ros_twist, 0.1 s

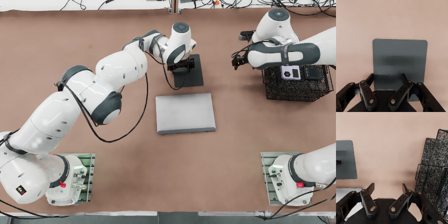R 492 -347 123, 0 0 -100, 3 -100 0, 88. L 545 -33 2, -1 -6 -100, 7 -100 5, 88. Camera -48 35 1022, 32 1 -95, -1 -100 -1

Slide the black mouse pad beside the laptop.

right_twist: {linear: {x: 0.000, y: 0.000, z: 0.000}, angular: {x: 0.00, y: 0.00, z: 0.00}}
right_gripper: {position: 0.088}
left_twist: {linear: {x: 0.001, y: 0.004, z: 0.000}, angular: {x: 0.04, y: -0.01, z: 0.01}}
left_gripper: {position: 0.088}
